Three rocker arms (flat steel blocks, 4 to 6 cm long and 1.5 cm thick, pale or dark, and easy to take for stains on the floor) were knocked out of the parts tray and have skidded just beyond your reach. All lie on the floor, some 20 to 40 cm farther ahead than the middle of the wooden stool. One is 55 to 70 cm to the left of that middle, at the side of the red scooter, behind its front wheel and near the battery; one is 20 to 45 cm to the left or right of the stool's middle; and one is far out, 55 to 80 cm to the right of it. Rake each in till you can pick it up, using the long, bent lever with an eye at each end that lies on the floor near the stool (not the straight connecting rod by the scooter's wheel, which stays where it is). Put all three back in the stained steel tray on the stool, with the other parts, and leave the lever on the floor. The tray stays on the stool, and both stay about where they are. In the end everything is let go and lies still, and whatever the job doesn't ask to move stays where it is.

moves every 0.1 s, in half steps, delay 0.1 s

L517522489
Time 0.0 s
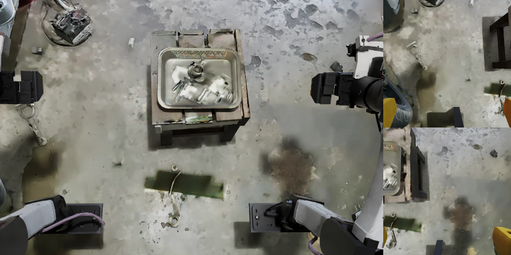C575 R588667316500587548600500501094 L412672315500590543600500499094

L535542479502500501500
L534536476
L535530472508498503500
L535536474508496503500
L541552468506496502500
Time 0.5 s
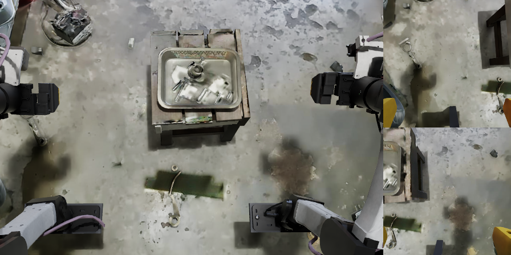C575 R588667316500587548600500501094 L419682312502591542600499497094

L525534479506494502500
L525534479506492502500
L530540481506492502500
L540554472504494501500
L522534480504492501500
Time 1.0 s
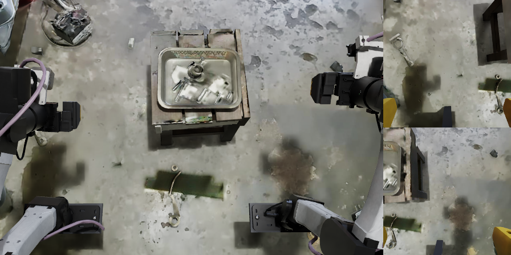C575 R588667316500587548600500501094 L427692307502590543600499496094

L521532482506492502500
L528538482508492501500
L539552476506494500500
L523534483506492500500
L521534484506490500500
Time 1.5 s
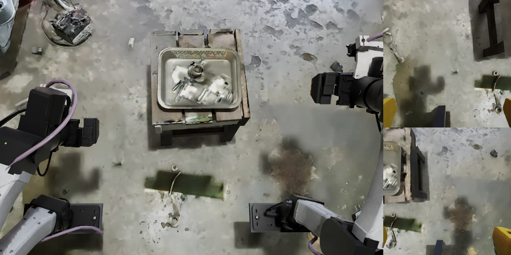C575 R588667316500587548600500501094 L436705301503591542600499495094

L527540484508490501500
L536552477506492500500
L523534485506490500500
L517536487506488502500
L524544487505490504500
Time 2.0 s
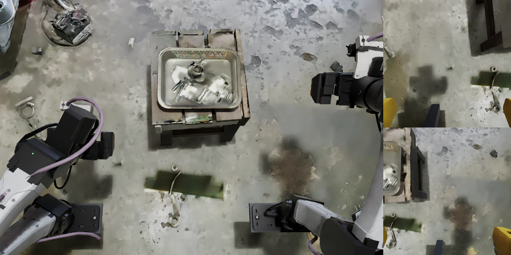C575 R588667316500587548600500501094 L443715296502591542600500496094

L528558480502492507500
L520548486500490506500
L521546484503490503500
L530548483508490501500
L534558476508492503500
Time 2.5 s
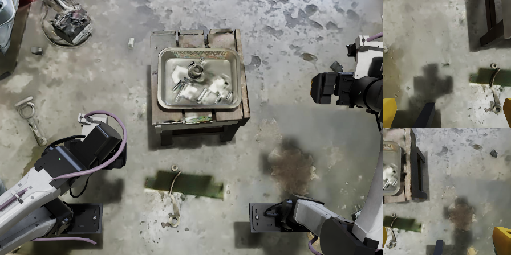C575 R588667316500587548600500501094 L450727291500591540600502496094

L523546483506490502500
L521544484508488501500
L530548483509490499500
L534558476508492501500
L518538485508490503500
